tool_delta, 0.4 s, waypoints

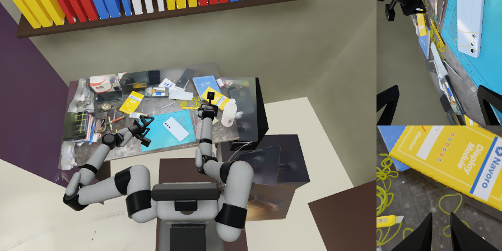R 107 1185 745, 11 76 65, 99 -1 -15, 20. L -232 1060 569, 67 45 60, -39 89 -23, 88. Camera 1213, -2 88 47, 100 2 0

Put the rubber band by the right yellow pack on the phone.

R508499527502502500501 L500500500500500500502
